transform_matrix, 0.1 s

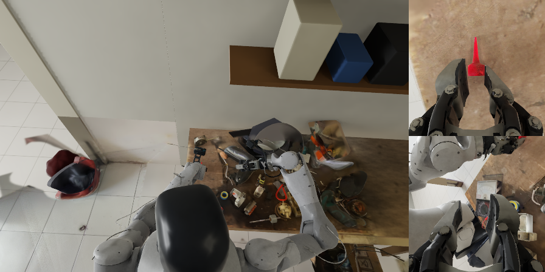R 432 -232 263, 14 85 -52, 50 -51 -70, 31. L 554 -48 17, 52 -13 -84, -24 -97 0, 20. Camera -89 -23 1294, 56 -3 -83, -2 -100 3
right matrix: 0.855 0.499 0.142 0.432 0.158 -0.511 0.845 -0.232 0.495 -0.700 -0.516 0.263; gripper: 0.031
left matrix: 0.819 -0.244 0.520 0.554 -0.206 -0.970 -0.130 -0.048 0.536 -0.001 -0.844 0.017; gripper: 0.020

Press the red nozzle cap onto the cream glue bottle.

right matrix: 0.854 0.500 0.144 0.433 0.156 -0.511 0.845 -0.229 0.496 -0.700 -0.514 0.262; gripper: 0.030
left matrix: 0.809 -0.268 0.523 0.552 -0.216 -0.963 -0.159 -0.049 0.546 0.016 -0.837 0.030; gripper: 0.000
